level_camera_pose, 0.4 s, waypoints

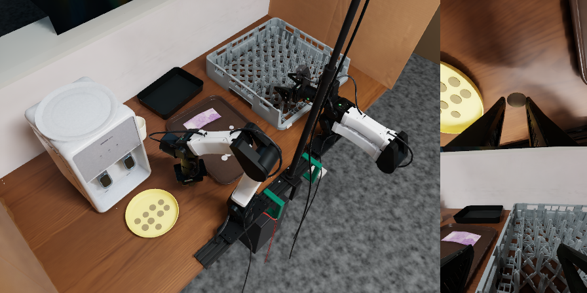R 259 946 1023, -78 8 63, 63 2 78, 93. L -95 1060 632, -3 100 5, 96 2 27, 23. Camera 1134, 1 80 60, 100 -1 0
R565736506422508563563502578093 L476765408497600505596502527023

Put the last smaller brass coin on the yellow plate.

L461769386502600500600498497018
